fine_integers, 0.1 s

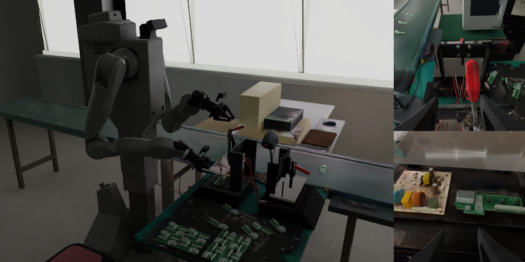R 476 -80 105, 89 -9 -44, -10 -100 0, 35. L 562 -65 401, 91 -18 -37, -20 -98 -1, 44. Camera 947 -1665 931, -31 89 -34, 94 33 0
47599,-8040,10531,26205,-1259,16307,3473,56168,-6458,40072,25087,-2590,16940,4380

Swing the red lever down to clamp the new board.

47597,-8048,10518,26205,-1259,16302,3409,57491,-8784,39696,25219,-2494,16860,4500
